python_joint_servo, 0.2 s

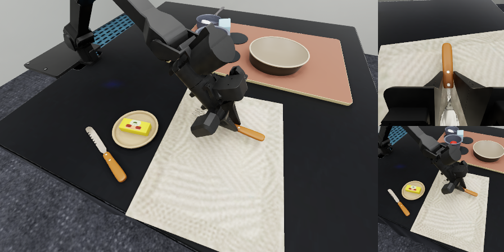R joints -13 140 110 -13 -6 -5, 626 -131 45, 74 -7 -67, -10 -100 -1, 14. Camera 621 -394 374, -25 53 -81, 92 40 -2
arm.servo_j([-0.234, 2.435, 1.912, -0.220, -0.107, -0.090])
arm.gripper.move(0.014)

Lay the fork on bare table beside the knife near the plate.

arm.servo_j([-0.313, 2.256, 1.652, -0.141, -0.135, -0.113])
arm.gripper.move(0.000)
